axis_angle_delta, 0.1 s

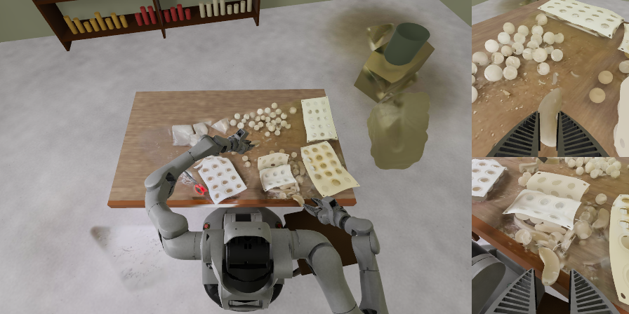R 280 -337 80, 61 37 -70, 54 -84 2, 46. L 646 -58 80, 47 -53 -71, -75 -66 -1, 24. Camera -158 20 1288, 51 1 -86, -1 -100 -2

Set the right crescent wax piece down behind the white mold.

right position: -0.4 0.1 0.0; rotation: 0.84 0.55 0.06 1.0; gripper: 4.7
left position: 0.8 -0.3 -3.9; rotation: -0.30 -0.02 0.95 0.7; gripper: 1.1
